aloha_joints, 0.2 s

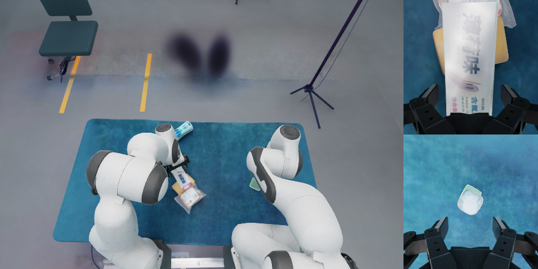R joints -6 -36 -7 -164 -5 128 35, 317 -326 230, 0 0 -100, -100 -2 0, 62. L joints -34 15 14 -142 -25 143 109, 385 91 50, -25 -12 -96, -47 88 1, 85. Camera -94 -2 1265, 50 -3 -87, -4 -100 1
[-0.586, 0.259, 0.241, -2.485, -0.437, 2.490, 1.907, 1.00, -0.111, -0.622, -0.130, -2.856, -0.094, 2.240, 0.605, 0.73]

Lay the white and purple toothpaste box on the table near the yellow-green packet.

[-0.579, 0.263, 0.235, -2.488, -0.455, 2.505, 1.927, 0.53, -0.111, -0.622, -0.130, -2.856, -0.094, 2.240, 0.605, 0.73]
